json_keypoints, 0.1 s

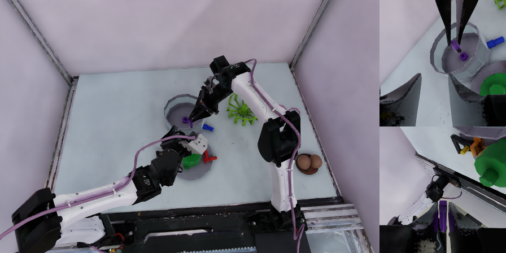R 358 -28 195, -11 72 -69, -35 -68 -65, 9. L 283 26 234, 92 -36 -14, -36 -67 -65, 32. Camera -91 5 923, 49 -2 -87, -7 -100 -1
{"right": {"points": [371.6, -113.5, 278.1, 363.4, -17.7, 204.7, 353.1, -37.6, 185.8]}, "left": {"points": [172.1, 69.3, 251.3, 273.0, 8.4, 217.1, 292.0, 43.1, 251.1]}}

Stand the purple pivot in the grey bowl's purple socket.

{"right": {"points": [376.8, -96.8, 283.4, 369.2, -1.3, 210.4, 361.9, -14.3, 197.0]}, "left": {"points": [182.9, 61.1, 243.6, 282.6, -1.1, 207.8, 302.6, 33.4, 242.9]}}
